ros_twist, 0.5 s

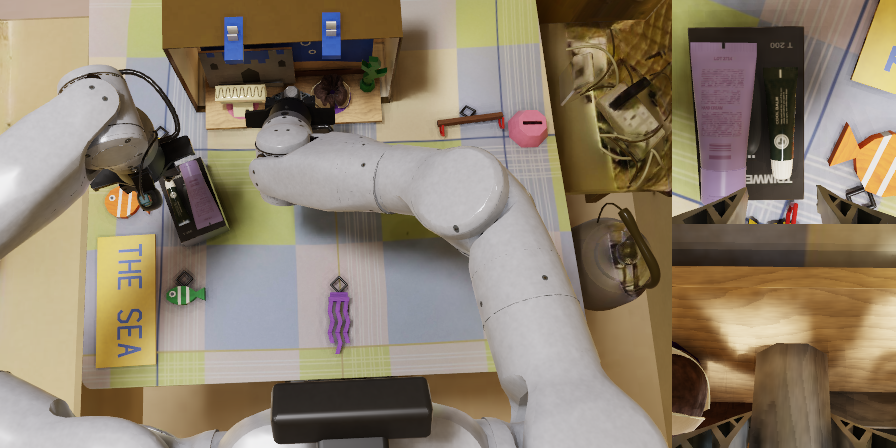R 555 64 42, 72 0 -70, 1 100 0, 26. L 383 261 160, 0 0 -100, -33 94 -1, 26. Camera 91 11 1116, 22 -1 -98, -5 -100 0

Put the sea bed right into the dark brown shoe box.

right_twist: {linear: {x: 0.030, y: 0.000, z: 0.001}, angular: {x: 0.00, y: 0.00, z: 0.00}}
right_gripper: {position: 0.000}
left_twist: {linear: {x: 0.000, y: 0.000, z: 0.000}, angular: {x: 0.00, y: 0.00, z: 0.00}}
left_gripper: {position: 0.026}
